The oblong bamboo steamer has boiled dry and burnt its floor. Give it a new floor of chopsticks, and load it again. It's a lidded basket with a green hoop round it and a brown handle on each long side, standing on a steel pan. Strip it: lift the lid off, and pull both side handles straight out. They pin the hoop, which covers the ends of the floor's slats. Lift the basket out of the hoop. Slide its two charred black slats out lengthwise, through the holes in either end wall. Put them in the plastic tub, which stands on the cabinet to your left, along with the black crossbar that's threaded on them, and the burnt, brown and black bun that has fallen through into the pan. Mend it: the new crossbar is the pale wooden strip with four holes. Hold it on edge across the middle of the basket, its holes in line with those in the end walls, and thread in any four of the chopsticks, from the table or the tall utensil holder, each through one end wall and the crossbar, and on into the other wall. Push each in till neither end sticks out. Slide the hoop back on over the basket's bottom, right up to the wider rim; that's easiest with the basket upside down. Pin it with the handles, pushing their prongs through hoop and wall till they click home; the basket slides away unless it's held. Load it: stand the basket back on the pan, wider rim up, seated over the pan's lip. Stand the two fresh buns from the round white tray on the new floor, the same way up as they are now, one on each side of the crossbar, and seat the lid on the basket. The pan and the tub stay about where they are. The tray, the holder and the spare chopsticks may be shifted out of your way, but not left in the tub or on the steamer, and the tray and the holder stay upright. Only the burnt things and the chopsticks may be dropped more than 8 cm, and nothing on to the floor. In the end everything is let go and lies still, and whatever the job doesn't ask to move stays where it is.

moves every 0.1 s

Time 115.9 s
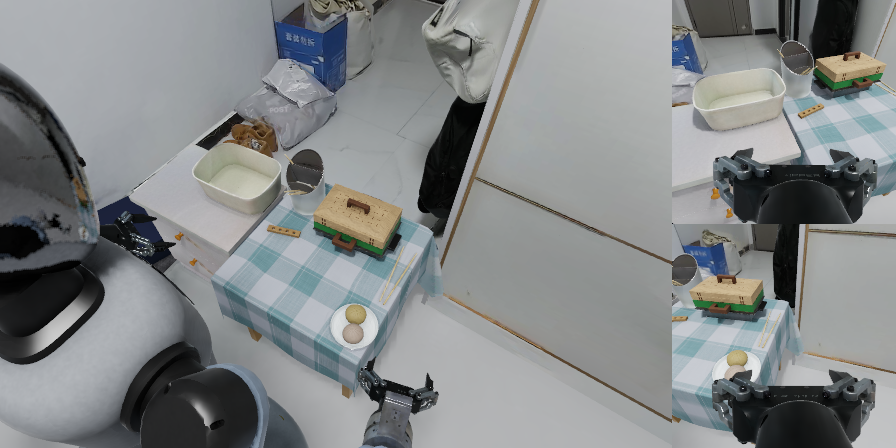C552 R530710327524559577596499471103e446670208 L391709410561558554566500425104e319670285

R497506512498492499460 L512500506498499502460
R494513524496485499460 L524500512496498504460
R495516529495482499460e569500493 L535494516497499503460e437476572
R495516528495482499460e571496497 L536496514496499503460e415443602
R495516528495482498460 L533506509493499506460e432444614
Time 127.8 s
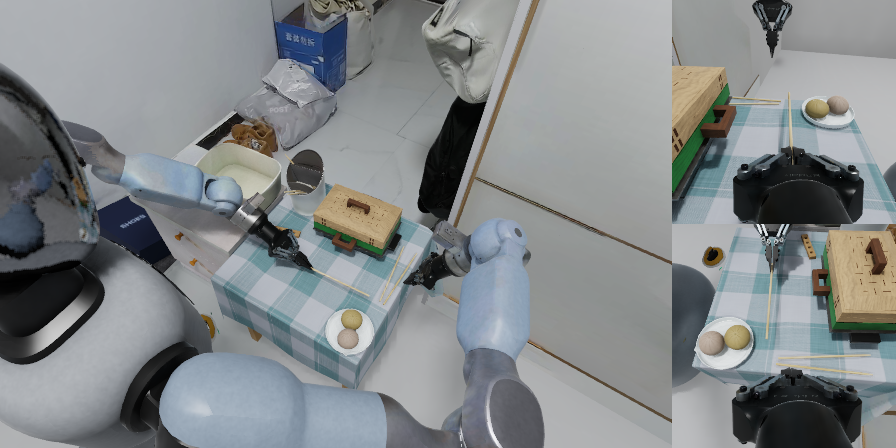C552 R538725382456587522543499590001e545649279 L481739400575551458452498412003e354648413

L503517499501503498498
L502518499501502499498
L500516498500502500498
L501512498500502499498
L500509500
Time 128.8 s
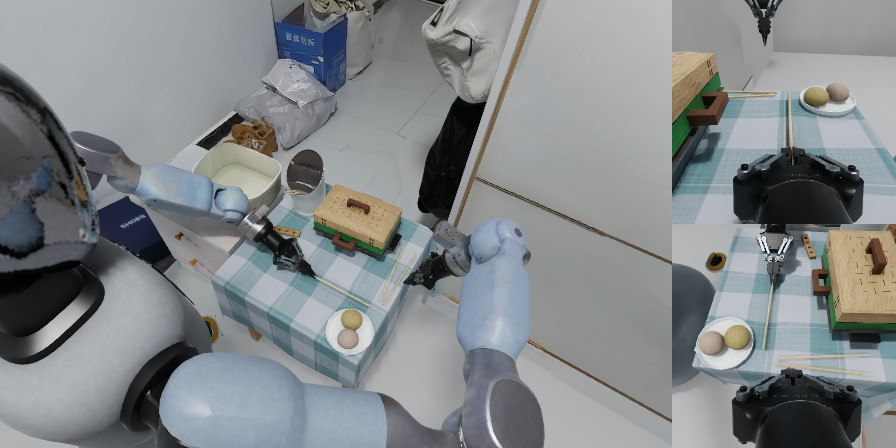C552 R538725382456587522543499590001e545649279 L482747399575549455448500414003e360653412

L498507499
L498504500
L498503500
L499502500
L499502500
L499502500
L499502500
L499502500
L499502500
L499502500
hold
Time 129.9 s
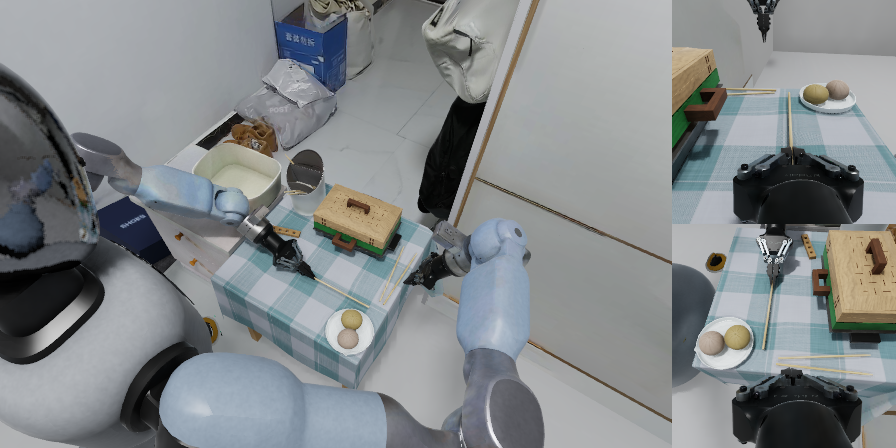C552 R538725382455587522543499590001e545649279 L482749399575549455448500414003e360654412

hold
hold
hold
L500500500500500500514
L500500500500500500512
L500500500500500500509
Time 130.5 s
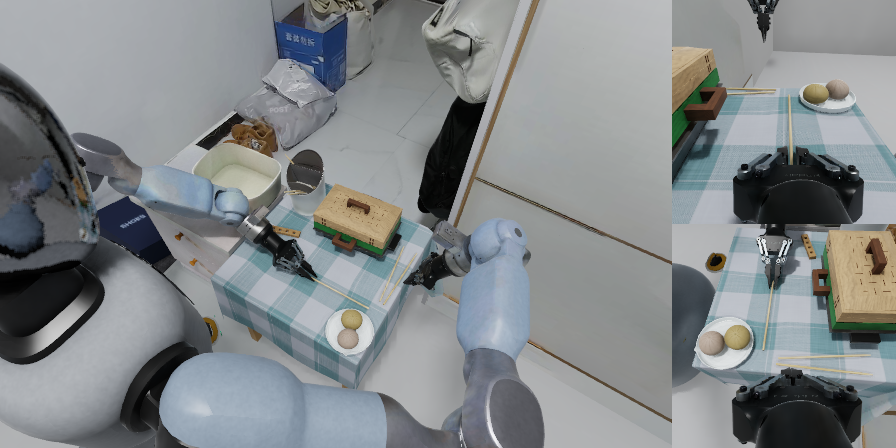C552 R538725382455587522543499590001e545649279 L482749399575549455448500414013e360654412

hold
hold
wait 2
L499487504500497502500
L498474507499495503500
L498471513499490504500
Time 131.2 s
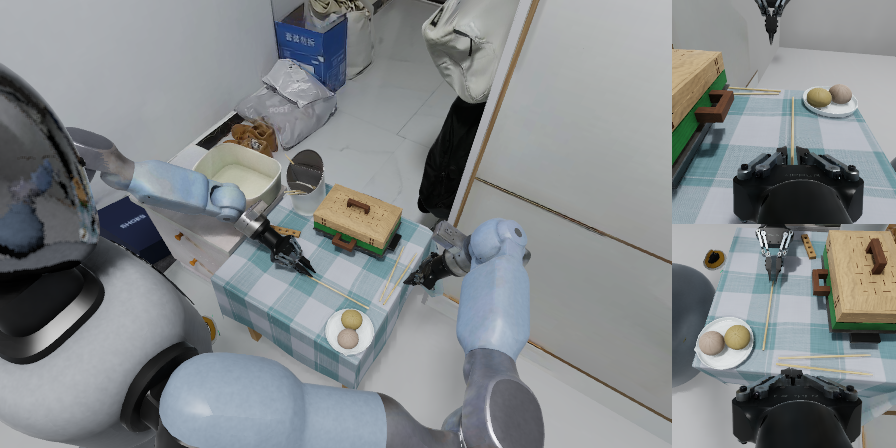C552 R538725382455587522543499590001e545649279 L481746400575551457452497412014e357651412

L497478518498485506500
L494482516497484507500
L495482517498484507500e475492495
L496481516498484507500e477494494
L496482515497484506500
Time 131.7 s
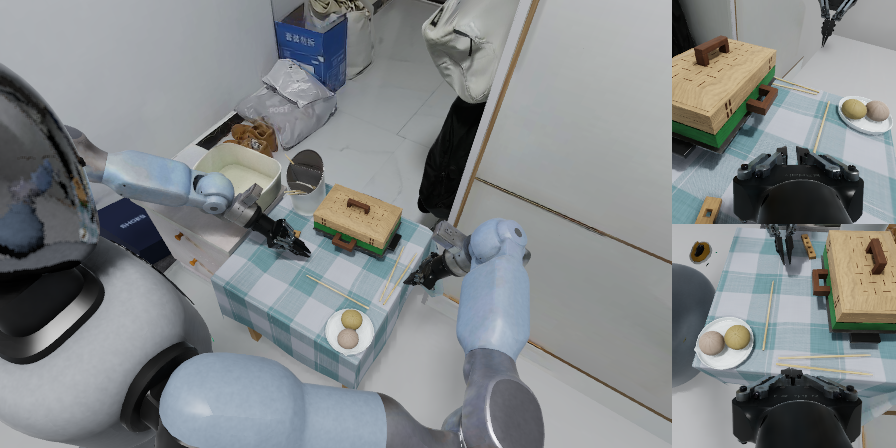C552 R538725382455587522543499590001e545649279 L478737412576562481485489402014e345645411

L495484514498484506500
L495483518498484507500
L496481517498484507500
L496481519499484507500
L495481516498484507500
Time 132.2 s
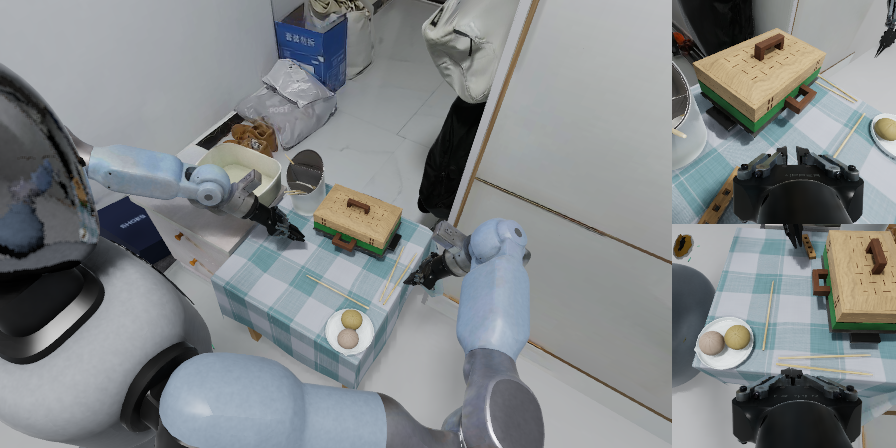C552 R538725382455587522543499590001e545649279 L474732421570572500515485402014e340642410

L496481518498484506500
L496482518498484506500
L495483519498484507500
L497482518499485507500
L498481518499485507500
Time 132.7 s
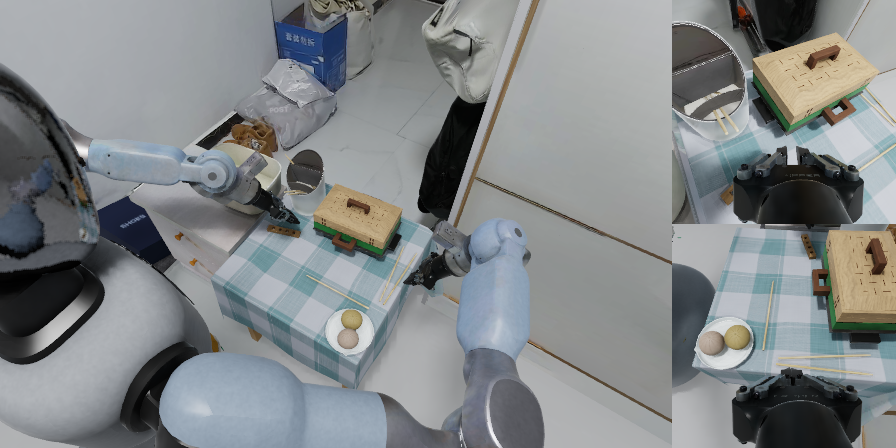C552 R538725382455587522543499590001e545649279 L470726431556581517548486413014e342641411

L498482518498484507500e518484510
L498482519499484507500e520480511
L495482524500484508500
L495484522499484507500
L496483523499483507500
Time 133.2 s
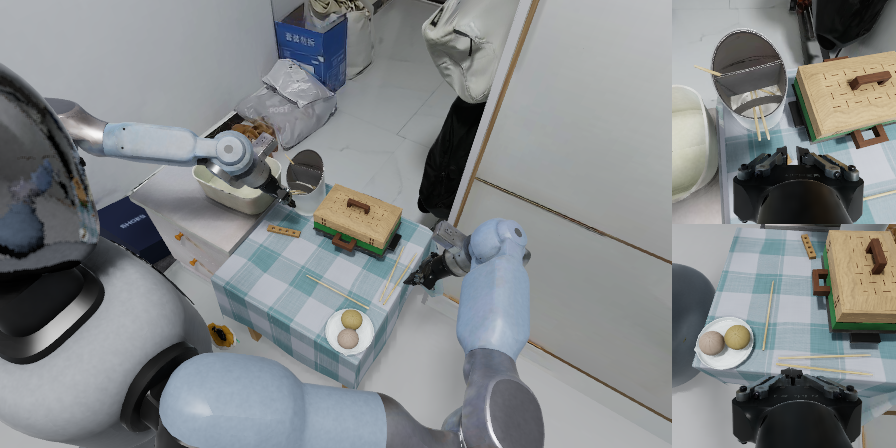C552 R538725382455587522543499590001e545649279 L467719440536589527573491432014e352635415

L496483523499483507500
L497482523499483506500e526483507
L495483523498483507500e527481506
L497488517500490505500
L501494509501497501500
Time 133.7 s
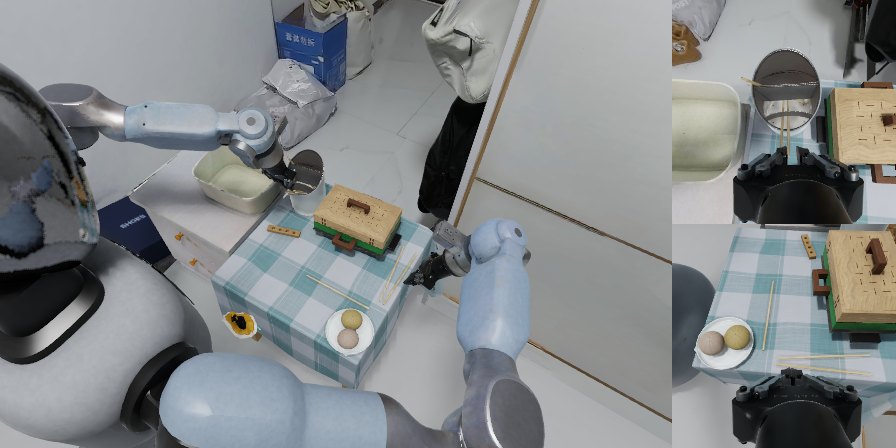C552 R538725382455587522543499590001e545649279 L464712450516593532589500455014e364629418

hold
hold
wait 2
L501504502
L502510504
L501514504
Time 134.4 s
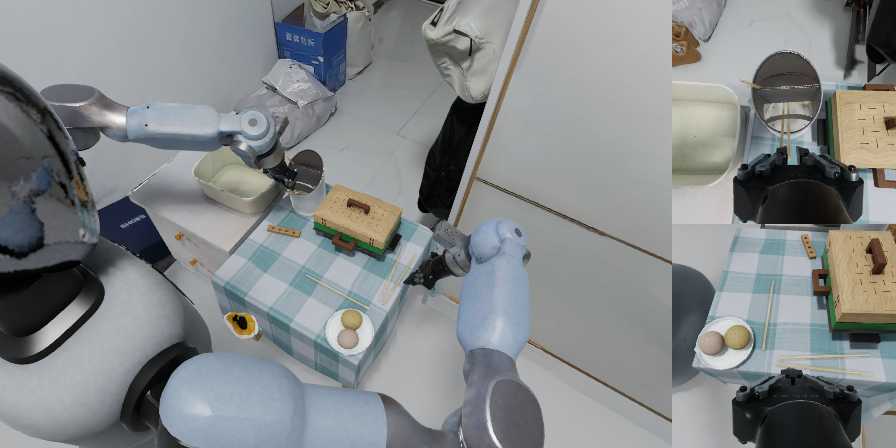C552 R538725382455587522543499590001e545649279 L465714451517593532589500455014e364630418

L500514503
L500510502
L500506501e502494501
L500506500e502493501
L500504503
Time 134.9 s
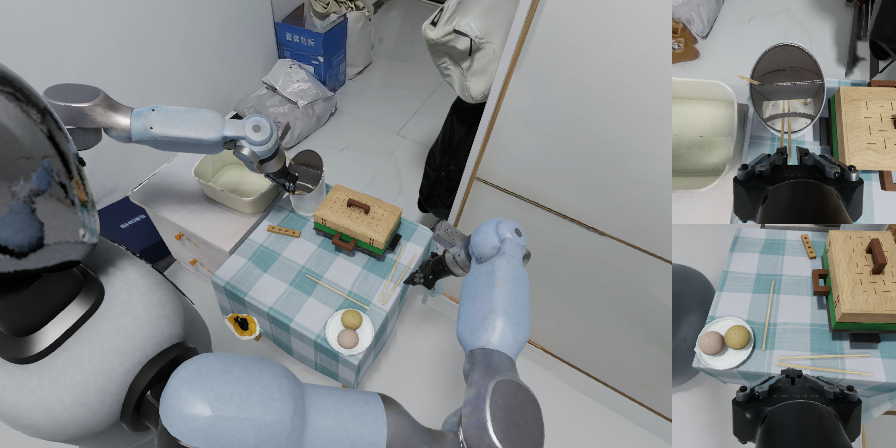C552 R538725382455587522543499590001e545649279 L465718452516593532589500455014e366630419

L501505503
L501506503
L500507501
L499505500
L500503500
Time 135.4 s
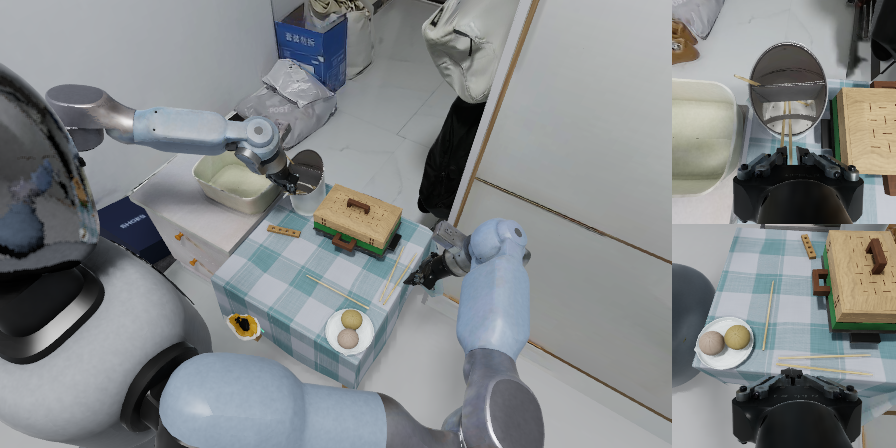C552 R538725382455587522543499590001e545649279 L466720453516593532589500455014e366630419

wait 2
L499502499
L499501499
L500501499
hold
L500501499500500500486
L500501499500500500486
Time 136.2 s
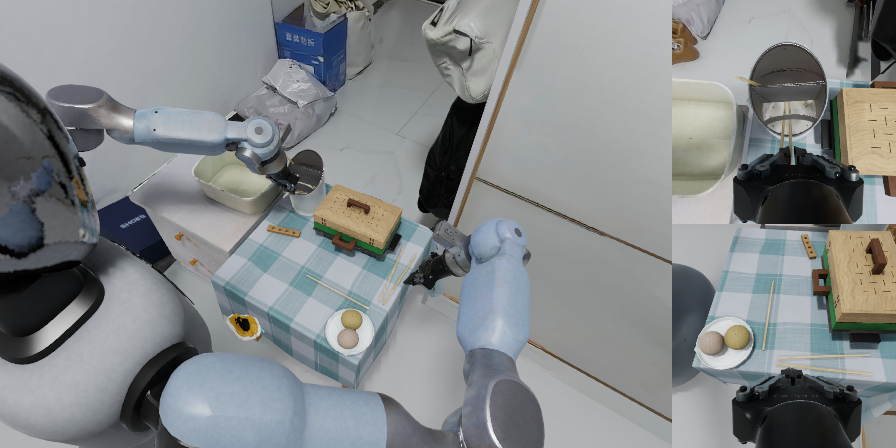C552 R538725382455587522543499590001e545649279 L466720453516593532589500455005e366630419

L500501499500500500493
hold
hold
hold
L496494493
L493487486
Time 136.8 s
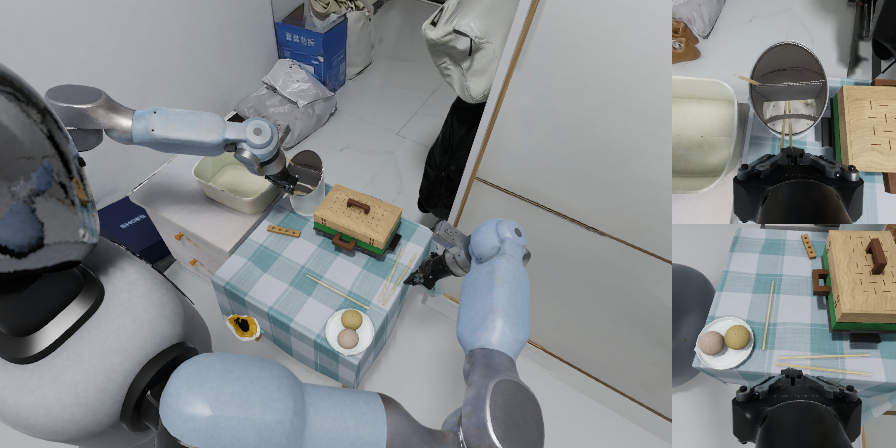C552 R538725382455587522543499590001e545649279 L464719451516593532590500456003e365630419

L491480480
L491475478
L490473477
L490473477
L490473477
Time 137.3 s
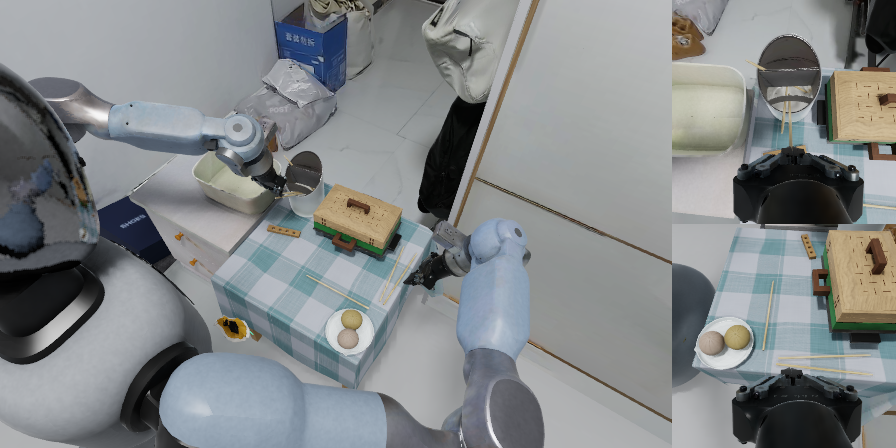C552 R538725382455587522543499590001e545649279 L458709440515594532590500456003e358625418

L490473477
L491473477501502498499
L491473477501502498499
L496479481502509496499e478486495
L502484486503516492499e471490492
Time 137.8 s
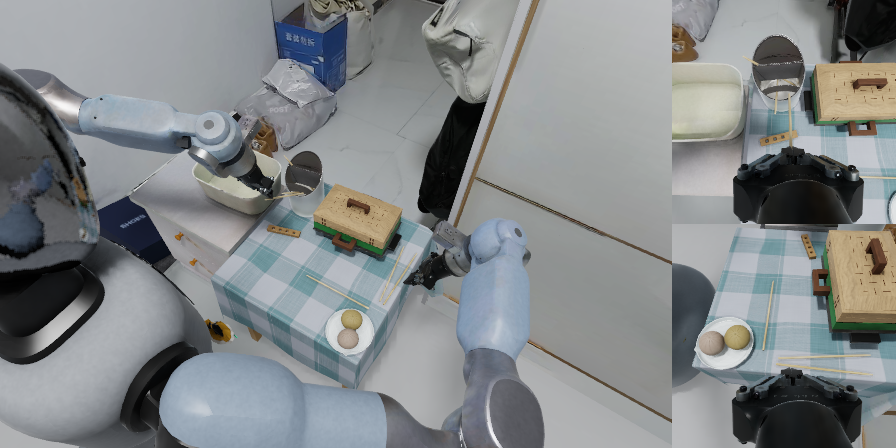C552 R538725382455587522543499590001e545649279 L455698429521593532587497450003e351621416

L501491490502517492499
L502495491502517492499
L504497493502517492499
L503499493502516493499
L504499494502516493499
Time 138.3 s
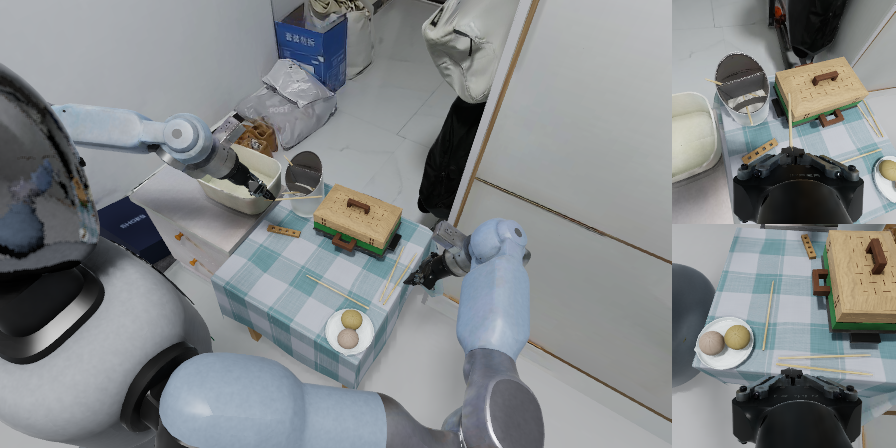C552 R538725382455587522543499590001e545649279 L458695425544586525565489425003e335622411

L504500494502517492499
L504501495502516492499
L503502495501516493499e484494491
L504502496501516493498e488491493
L503501501503515493498
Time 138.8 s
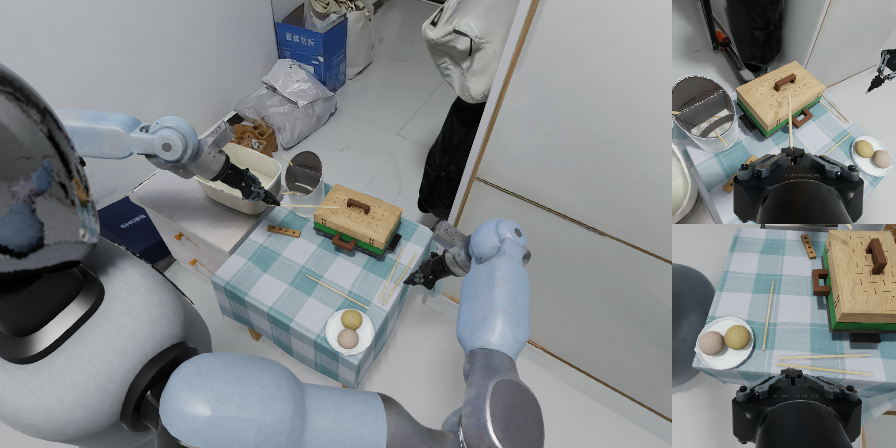C552 R538725382455587522543499590001e545649279 L461696421562577510535484408003e326622405

L505503499502515492498
L505506498502515492498
L506515497502515493498
R500500500500500500505 L508521496501514494498e510502506
L510529494501512495498e515505509
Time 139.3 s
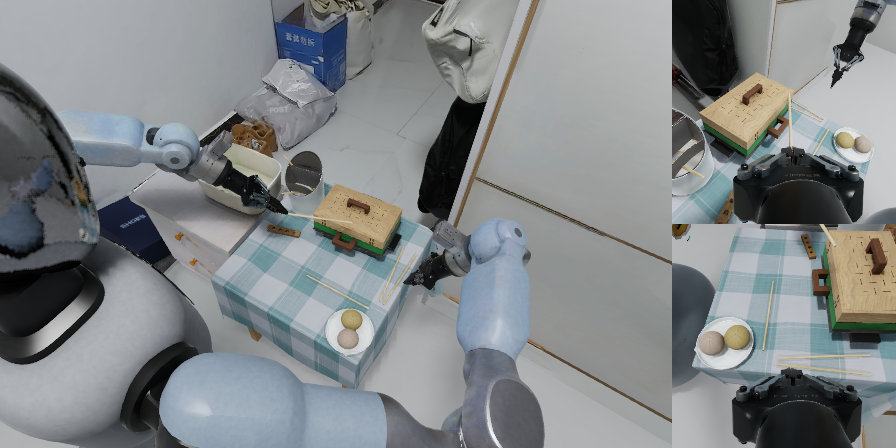C552 R538725382455587522543499590001e545649279 L467701417575566491501486401003e327624406

L510531495502510496498
L510533493501510496498
L511534493501510496498
L511534494501510496498
L511534493501510496498
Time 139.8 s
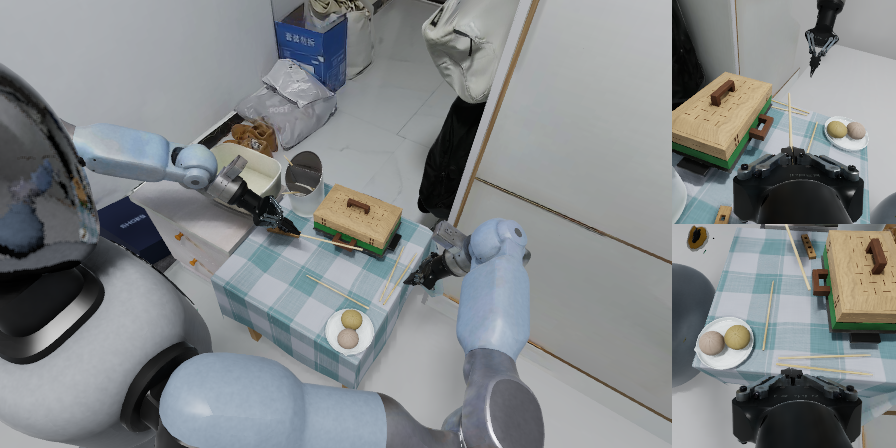C552 R538725382455587522543499590001e545649279 L473716412577559477479490403003e337630411

L511534495501510496498e521525505
L511534494501510496498e522528504
L512532496501509495498
L512532495501509495498
L511533496502509496498
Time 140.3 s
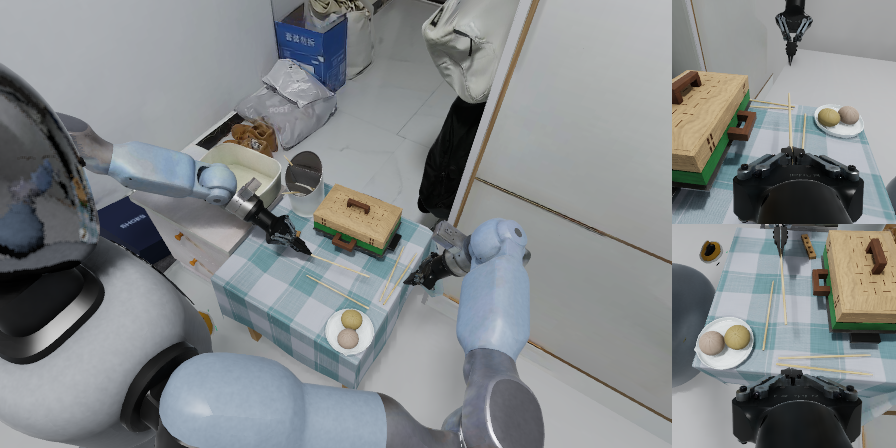C552 R538725382455587522543499590001e545649279 L479730407577553464461495408003e349641413

L509532496502509497498
L506522499501505498498
L504518502501503499498e511517497
L503517501501503499498e510517496
L505514501500502498498
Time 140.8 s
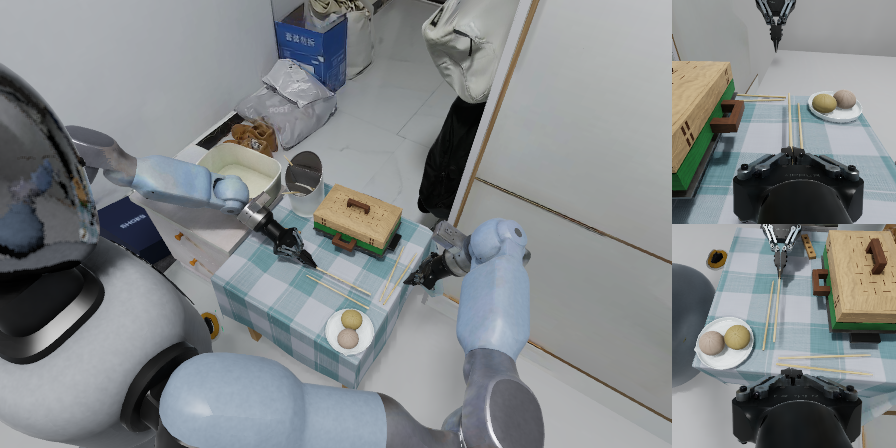C552 R538725382455587522543499590001e545649279 L483742404575550457450499413003e358650413

L503512501500502499498
L502510502500502499498
L502506502
L501505504
L500505503
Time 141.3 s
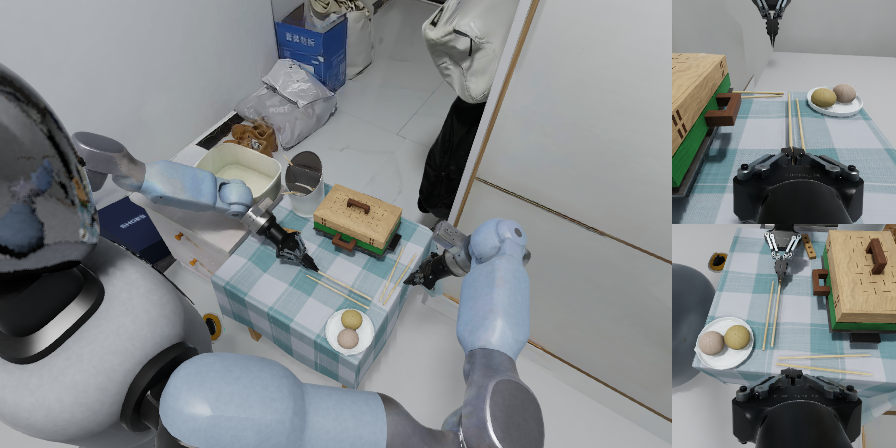C552 R538725382455587522543499590001e545649279 L484747404574549454448499415003e362654412

L500506502
L500506502
L500506502
L500504503
L500502502
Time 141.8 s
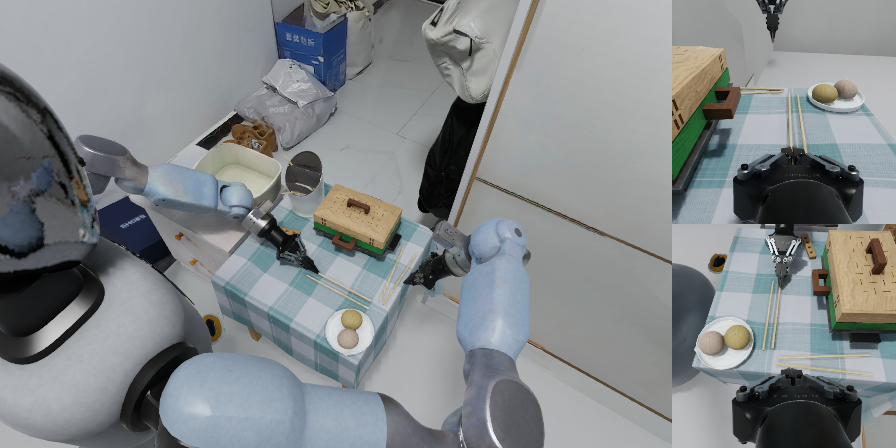C552 R538725382455587522543499590001e545649279 L484749404574549454448499415003e363655412

L500500502
hold
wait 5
L500500501501500500516
L500500501501500500516
L500499500500500500513
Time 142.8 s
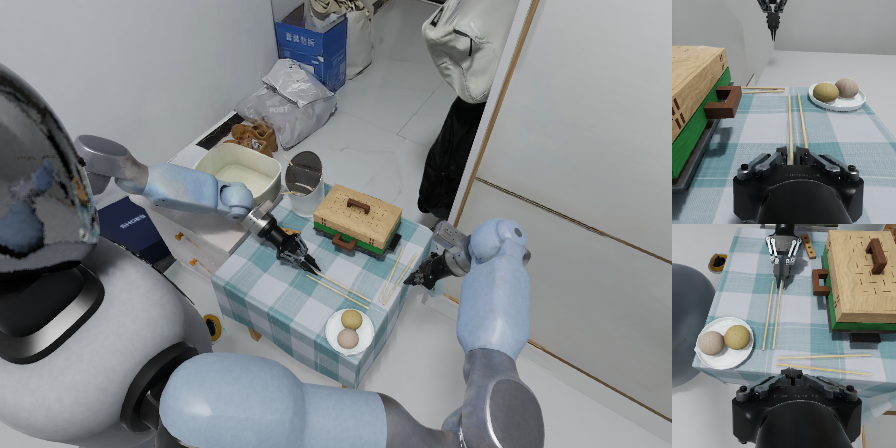C552 R538725382455587522543499590001e545649279 L484749404574549455448500415016e363655412

hold
hold
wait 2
L501485501
L501471502500500501500
L507464509502499502500
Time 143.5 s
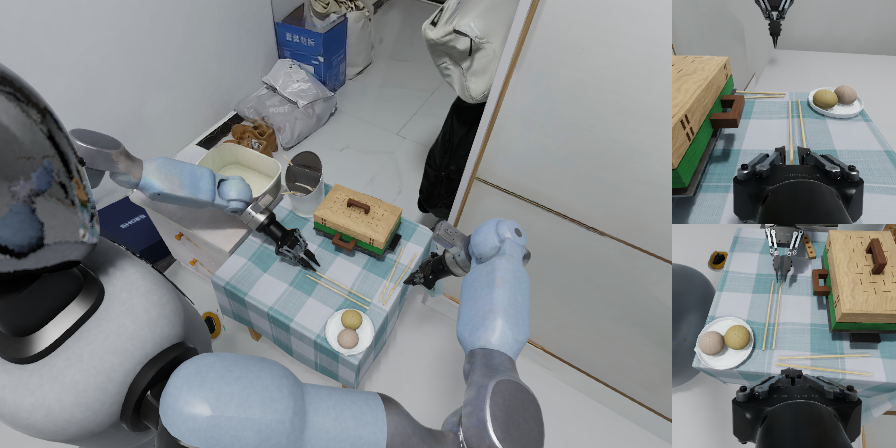C552 R538725382455587522543499590001e545649279 L483745405574550455448499414018e361652413

L511464512503500503500
L513464514503500503500
L512465515503499503500e499487504
L513467516503499504500e501490503
L515468518503500504500
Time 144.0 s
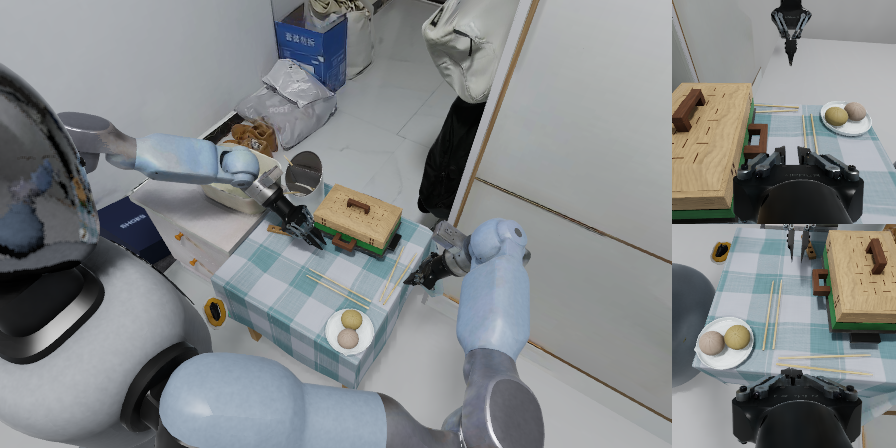C552 R538725382455587522543499590001e545649279 L489727413569559459450498414018e361643416

L517470521504500504500
L517473524504499505500
L518476525504498506500
L519478527505498506500
L520480528505499507500
